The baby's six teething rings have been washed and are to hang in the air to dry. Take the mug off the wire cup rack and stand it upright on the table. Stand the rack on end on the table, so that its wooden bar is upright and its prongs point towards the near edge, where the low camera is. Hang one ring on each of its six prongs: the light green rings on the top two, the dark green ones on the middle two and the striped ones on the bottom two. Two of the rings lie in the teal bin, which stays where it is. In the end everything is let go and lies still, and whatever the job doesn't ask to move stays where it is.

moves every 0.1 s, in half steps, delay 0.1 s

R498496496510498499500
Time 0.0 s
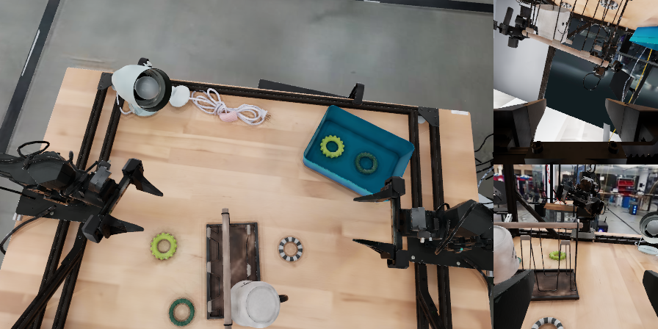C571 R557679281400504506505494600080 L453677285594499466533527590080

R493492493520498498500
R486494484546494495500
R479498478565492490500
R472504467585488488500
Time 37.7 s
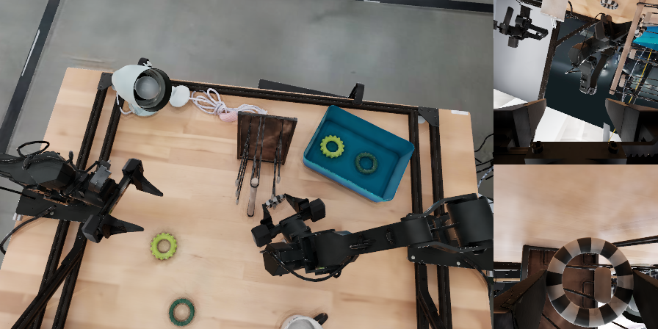C571 R519717301465554576408498460060 L453677285594499466533528590080

R502506516
R501504506
hold
R502502500500498500515
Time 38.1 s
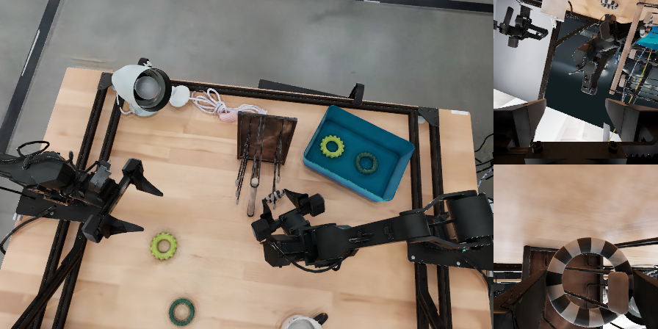C571 R519718302465554576408497460060 L453677285594499466533528590080

R500500500500500500515
R500500500500500500513
hold
hold
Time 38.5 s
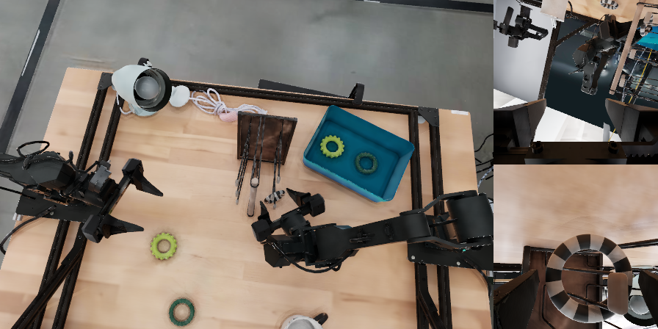C571 R519718302465554576409498459074 L453677285594499466533528590080

hold
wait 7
R504498496 L504496496503500508500
R503494492 L507494493506500513500
R508486481 L531472474515502526500
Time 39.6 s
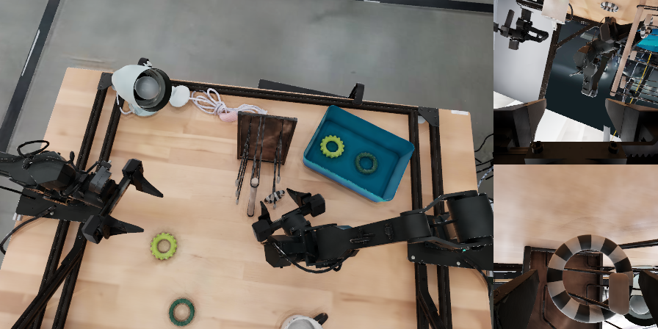C571 R520718302465554576409498459074 L453676284594504465532528590080

R513480472 L554454459523504538500
R517468460 L577452437527504537500
R518458452 L592474425528504537500
R527452469493504493506 L596512422530506533500
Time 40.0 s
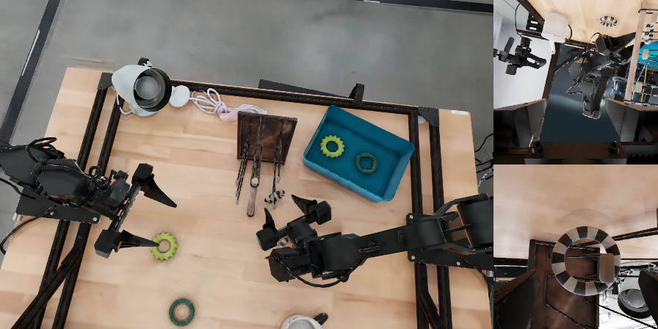C571 R523711293465555576409498459075 L469670271586538467528518594080

R533452490488508485506 L594534427530508529500
R555460540477516473500 L593548439529508527500
R573472574465520462500 L597550452529508527500
R591472576455524463500 L601556470530510529500
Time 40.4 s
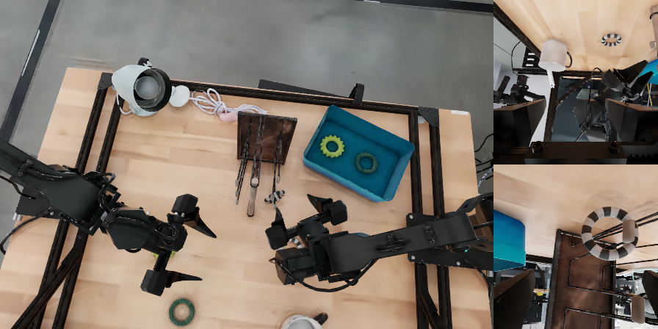C571 R533704300484570569405509469079 L486678261576559472531506595080

R601470557454524469500 L603562482530510533500
R605478552453524475500 L603568504530510533500
R603488556451524480500 L601570518528512533500
R600502563450524484500 L591584538520512534500
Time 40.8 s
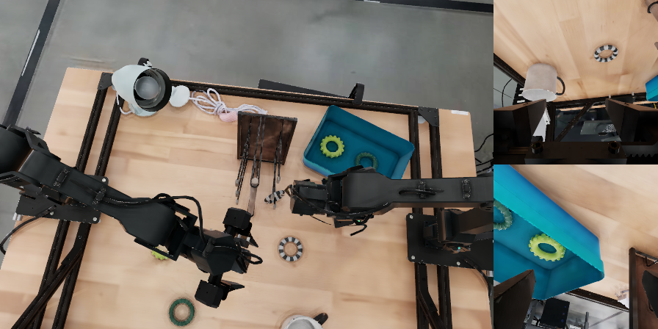C571 R557699313511592538403519483079 L509694262555581481539495592080

R596510567450524488500 L582592547514512535500
R595520569448526500500 L567598557510510533500
R596524567447526510500 L557598560506510532500
R585532554456524519500 L533584540503508522500
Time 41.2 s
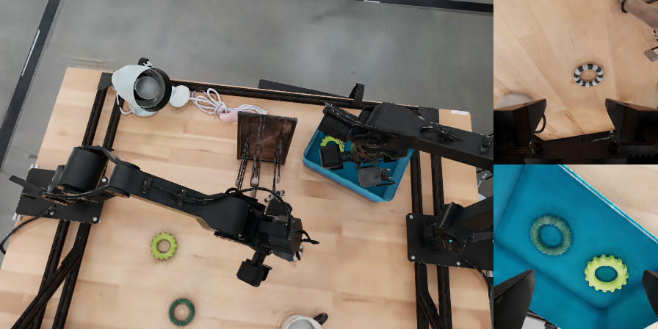C571 R576702326513599501401513495079 L521713273534592482546500589080

R571536540465520524500 L519564524501504512500
R545552521478512517500 L507542505
R522564514489508509500 L502524500
R504562504 L498512500
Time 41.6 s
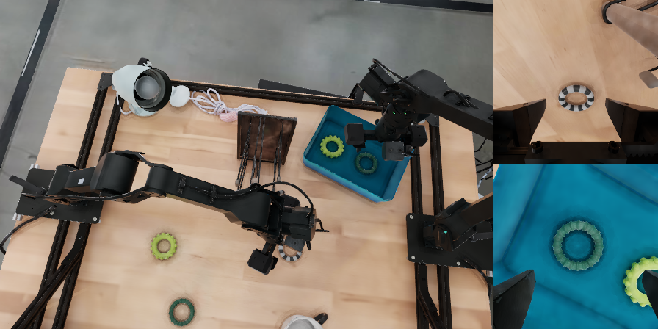C571 R584713330503599486400503503079 L523721275531593482547501588080

R502552502
R500536500
R500522500
R498510500
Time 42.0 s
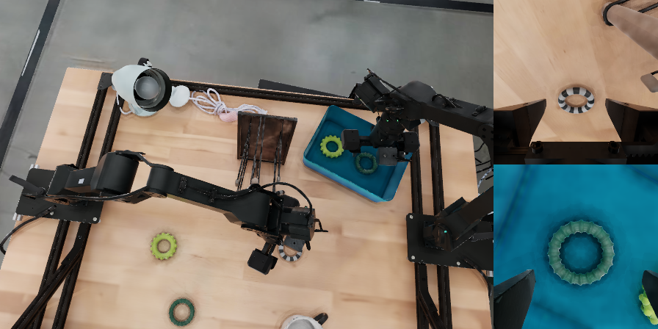C571 R584719330502599486400503503079 L522721275531594482547501588080

hold
hold
hold
L511504495
L523510487
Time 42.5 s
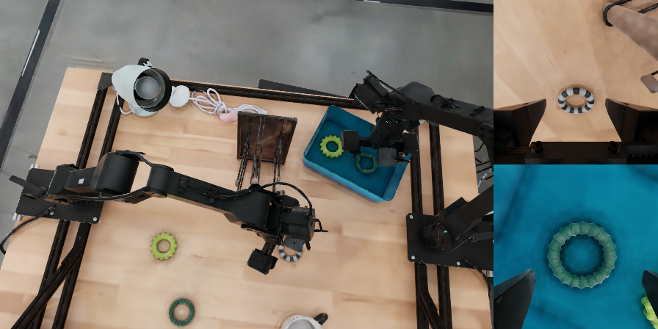C571 R585720330502599486400503503079 L524722274531593482547501588080

L532518482500502498500
L532524480
L521526489
L509524495
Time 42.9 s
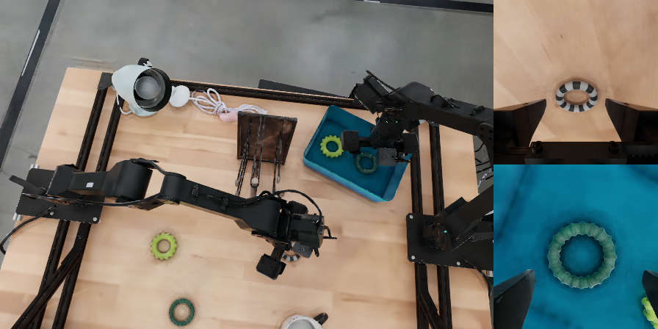C571 R584720330502599486400503503079 L528726271531593482549501587080

L502520502
L500514502
L500506500
hold
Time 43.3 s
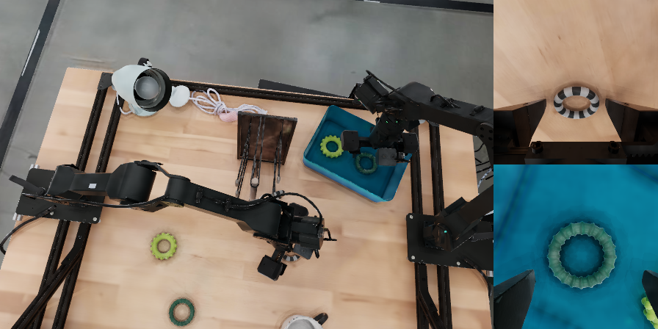C571 R584720330502599486400503503079 L529728271531593482548501588080

L500502502500500498460
L500502500500500498460
L500502500500500500460
L498500500500500500460
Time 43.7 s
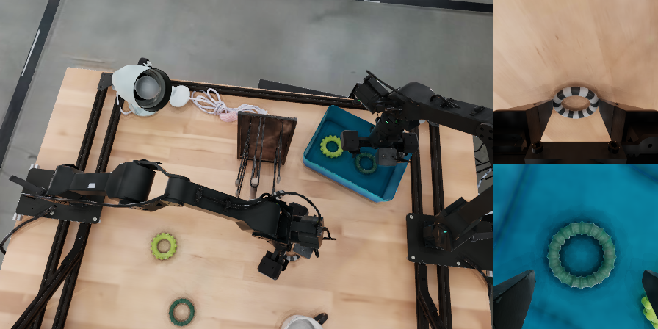C571 R584720330502599486400503503079 L529728272532593482548501588060

L498500498500500500460
L500500500500500500460
hold
hold
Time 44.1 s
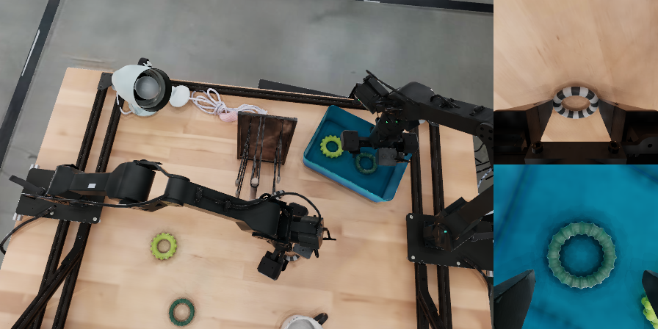C571 R584720330502599486400503503079 L529728272532593482548501588060

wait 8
L500490500
L500480500
L498462500504504498490
L496444500509508493490
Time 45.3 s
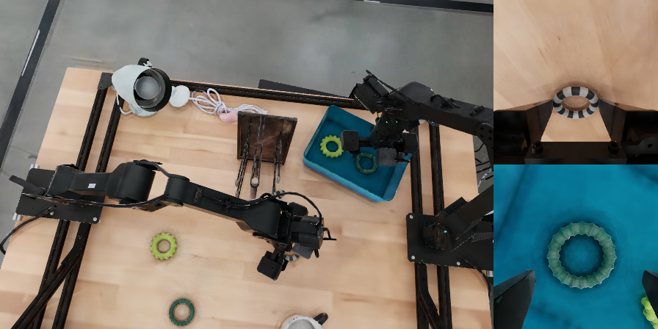C571 R584720330502599486400503503079 L528726271531593482548501587060

L484454502526526483490
L475476507541540475490
L463490510549546474490
L457488511552546476490
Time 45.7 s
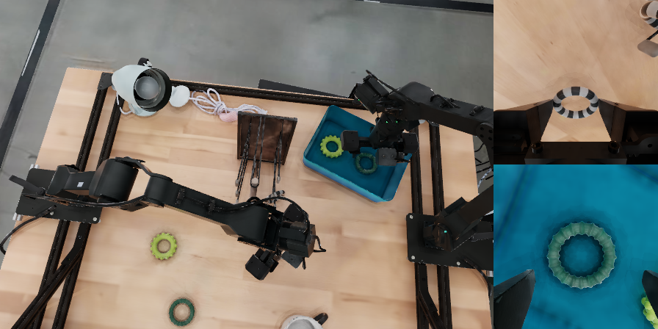C571 R584720330502599486400503503079 L522720273542591497569470566060

L450482516556544477490
L442482521558542481490
L442484523560540483490
L444488523561540485490
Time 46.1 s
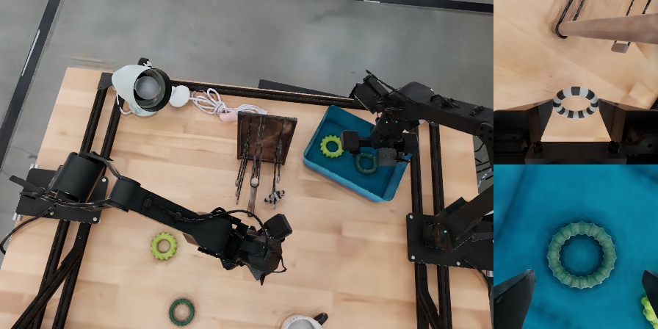C571 R584720330502599486400503503079 L511717276555582516579443524060

L446488518561538485490
L448486516561536485490
L448486516563534487490
L447486514565534486490
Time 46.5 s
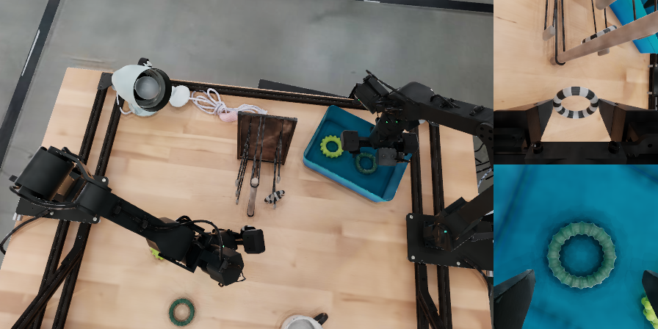C571 R584720330502599486400503503079 L502715279567569529574436481060

L442484519567528490490
L437480526568522492490
L456488533552516494490
L478498539538510496490
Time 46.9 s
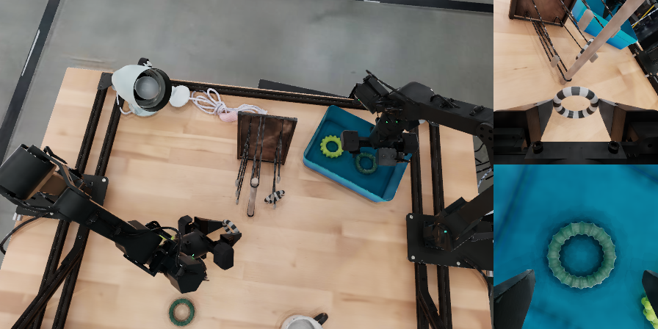C571 R584720330502599486400503503079 L490712283577549542564450442060

L504506538518504498490
L518512534506502499490
L519510526
L514508514
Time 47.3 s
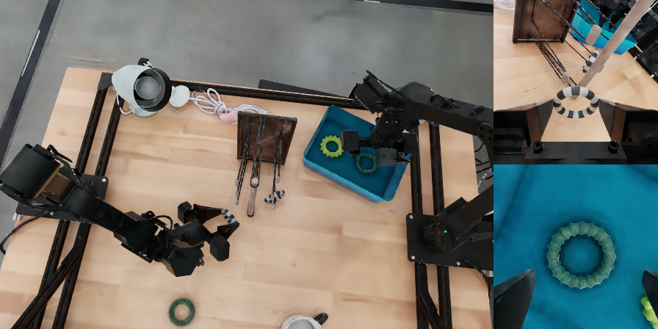C571 R584720330502599486400503503079 L493714290578545543562454436060

L507500505
hold
hold
L502496498
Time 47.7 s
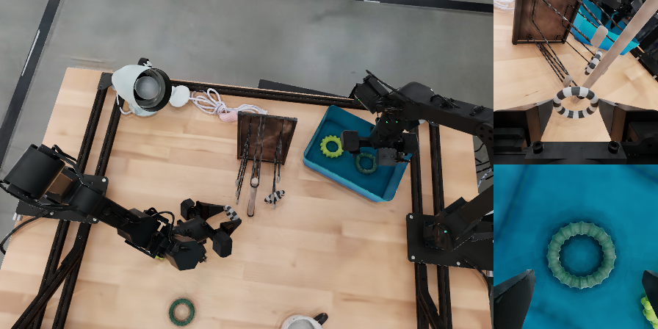C571 R584720330502599486400503503079 L493714291578545543562453437060

L502496498
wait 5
R500508496 L503498508
R501518490 L506498515500498498490
R499526488 L507502525
R499530488 L507504529
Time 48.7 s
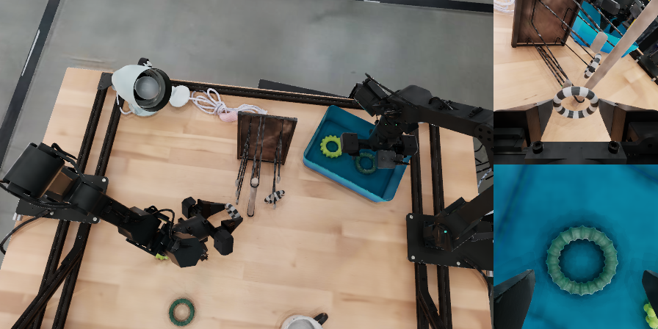C571 R584723328502599486400503503079 L494714294578544543562452437060

R499528492 L506506532
R500524496 L506506532
R500516500 L506504532
R500510500 L506506532
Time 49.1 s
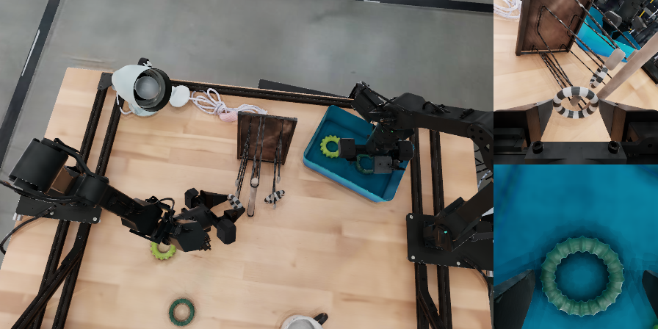C571 R584727327502599486400503503079 L496715300578545543562452438060

R500504500 L506508532
L507510529
R500500500500500500460 L504508520
R500500500500500500460 L502506514502500502490
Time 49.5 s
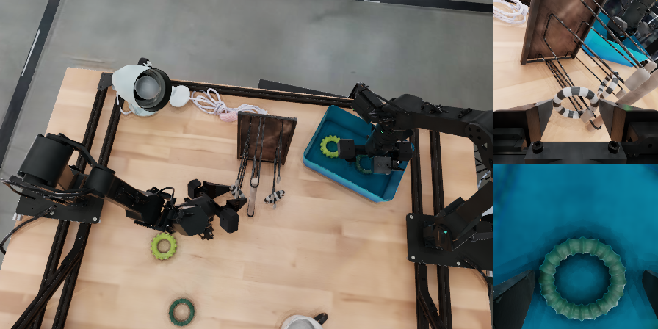C571 R584728328502599486400503503067 L497716305578545543562452438060

R500500500500500500460 L501502506
R502502500500500500460 L500504502
R498500500500500500460 L502502498500502500514
R500500498500500500460 L500502498500500500514
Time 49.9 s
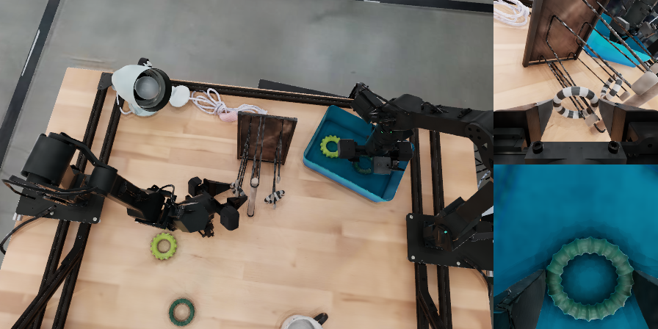C571 R584728327502599486400503503063 L497716306578545543562453437061

L500500500500500500513
hold
hold
hold
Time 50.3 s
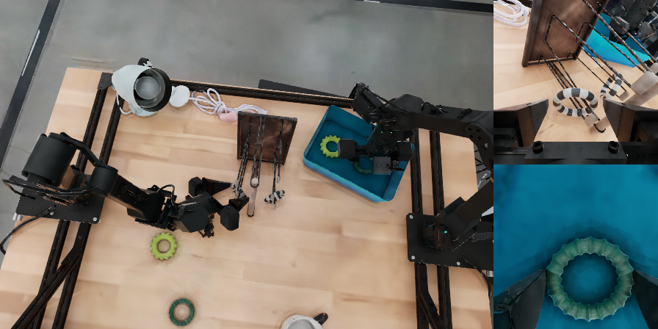C571 R584727328502599486400502503063 L497716306578545543562453437073

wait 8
R500490500 L496498496
R500480500 L491496495
R498454502 L480488488
R500432500 L470484485
R500412498 L457472473
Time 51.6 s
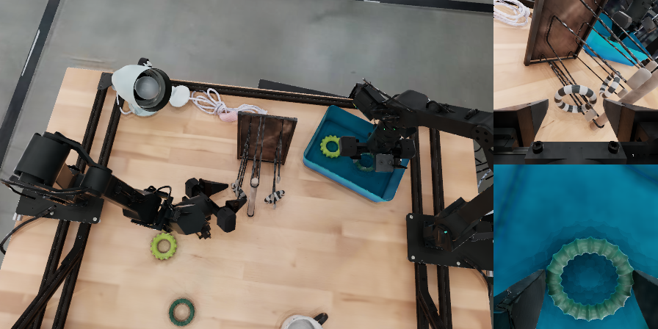C571 R584720328502599487400502503063 L493714304578545543562453437073

R498404496 L452460465
R475424479512498484490 L459466446484504502506
R451448463523498471490 L470476429468510504506
R427470442543498469490 L476496414447512512500
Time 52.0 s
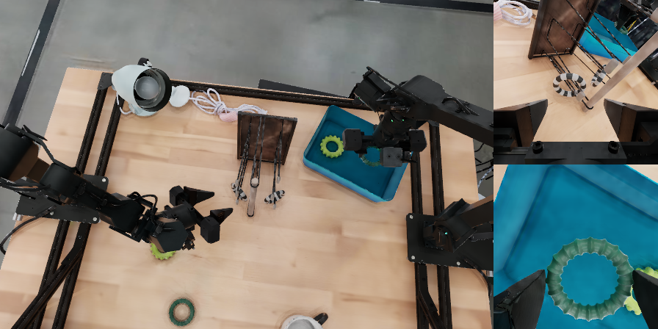C571 R579705324512599495401512502063 L485708294579550537561448440079

R415480429555496473490 L477510408436512518500
R413478412559494491490 L465514409433504526500
R417472409561492509490 L453510411435500534500
R421474411553490526490 L454508413438496539500
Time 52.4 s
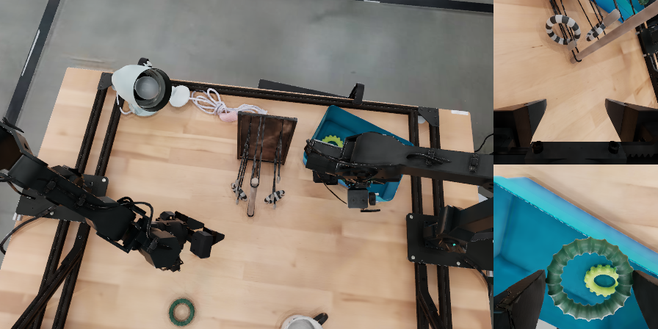C571 R562700308520592534402520504063 L478710277569572508570438465079

R422476415549488537490 L456512413438494539500
R415484427545488543490 L459512412441492543500
R410488436544488545490 L463516412443492545500
R406498451540490548490 L466512413447488548500
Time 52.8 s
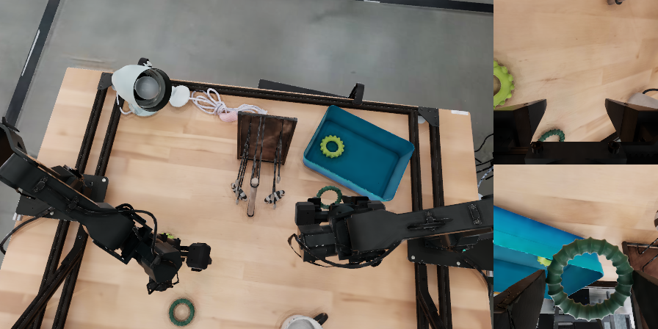C571 R545698293491576564400492496063 L471713260545586478588452494079

R400504457536490552490 L462514416452486554500
R399508466535490556490 L462504420458482555500
R400508471533492561490 L461500426462482557500
R427502474530498563490 L472510453477488541500
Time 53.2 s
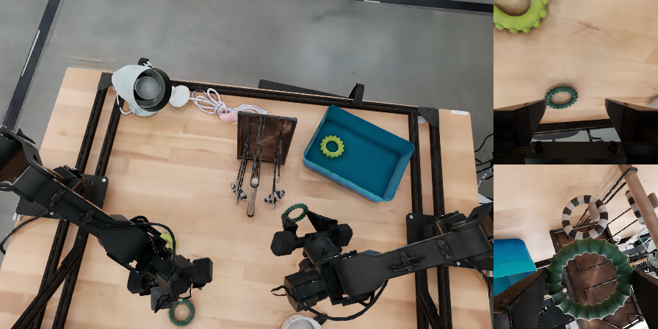C571 R522700285458544579414453481063 L462715243514588454598493517079

R449492474528504565490 L483524474487494524500
R472490487520508554490 L495526493497498508500
R487494506513510543490 L500518496
R489496525507506523490 L502510500
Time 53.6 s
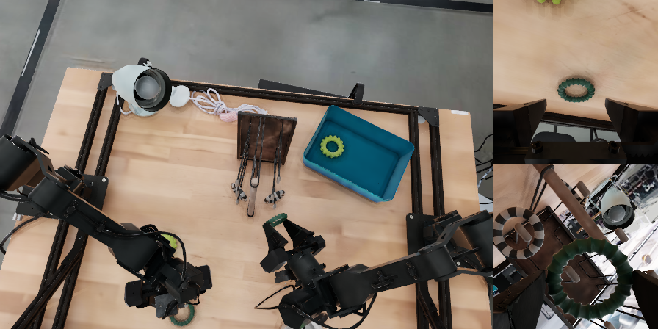C571 R517699284451519585432431476063 L461719241509587451598501520079

R486500536503502508490 L500506502
R490500531 L500500502
R494502519
R497500506
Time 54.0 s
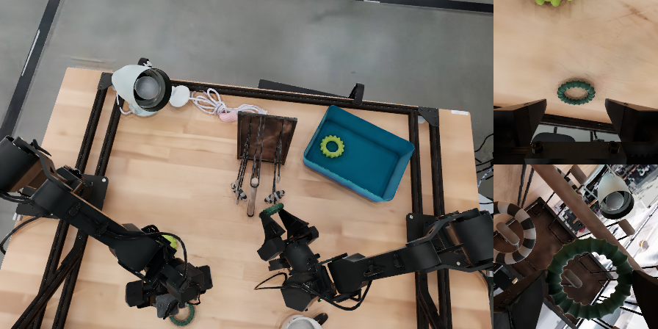C571 R514699289451516586434429476063 L461720241509587451598501520079

hold
hold
hold
hold
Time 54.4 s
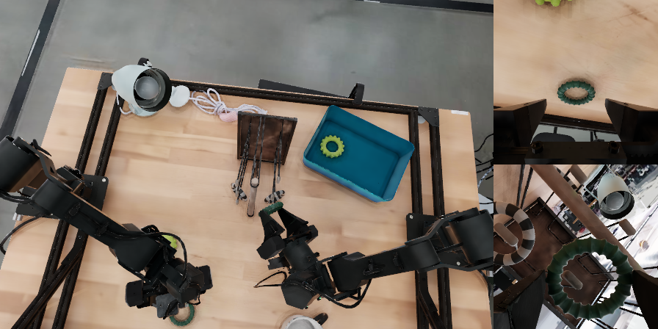C571 R514699290451516586434429475063 L461720241509587451598501519079

R501502506 L501508490
R502500516498500502490 L505514477
R503500524 L506522467
R503498530 L508526467498498500500
R504500532 L504528479
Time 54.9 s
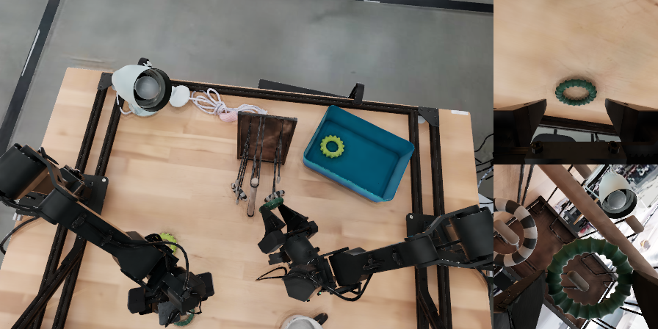C571 R515699295451516586434428476063 L462725235509587451598501519079

R504500532 L501526494
R504502532502498500490 L502518500
R504502532 L500514500
R504504532 L500506500
